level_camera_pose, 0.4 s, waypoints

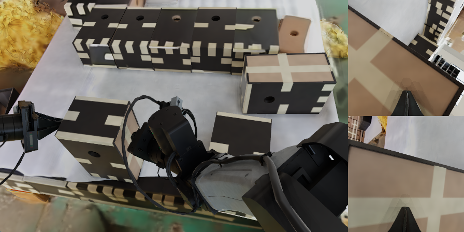R -140 494 307, -67 43 60, 56 83 3, 0. L -313 481 349, 77 50 40, 16 -76 63, 0. Camera 659, -9 81 58, 99 11 0
R465623327433543560556583503000 L422620337577550540516424563000

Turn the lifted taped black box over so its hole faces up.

R464622328434543562556583502000 L423619336576551540517425564000
